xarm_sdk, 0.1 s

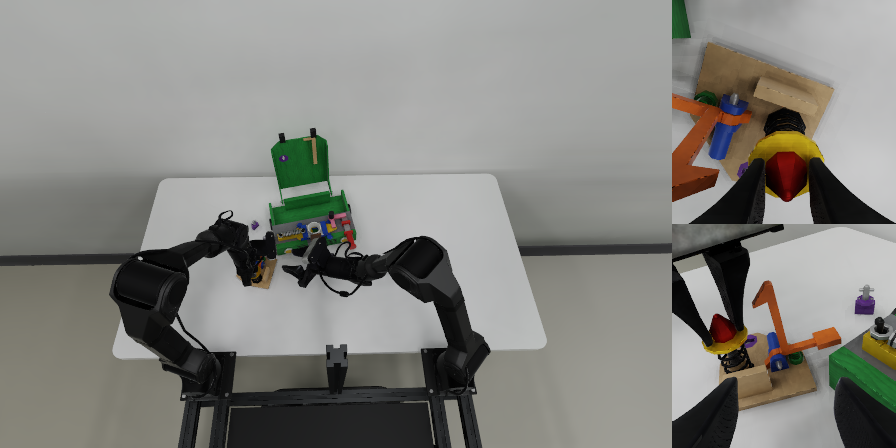R 280 104 88, 31 88 -35, 91 -38 -16, 51. L 259 216 75, 0 -1 -100, -99 -17 0, 21. Camera -126 -9 991, 50 -1 -87, -2 -100 1
right.set_servo_cartesian([280.0, 103.9, 88.5, -155.8, -67.4, 44.6])
right.set_gripper_position(434)
left.set_servo_cartesian([258.7, 216.2, 74.8, 179.8, -0.7, -80.3])
left.set_gripper_position(178)

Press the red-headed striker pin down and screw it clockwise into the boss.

right.set_servo_cartesian([259.6, 140.3, 43.9, -177.5, -71.5, 74.8])
right.set_gripper_position(452)
left.set_servo_cartesian([256.7, 216.2, 73.8, 179.8, -1.1, -79.7])
left.set_gripper_position(0)
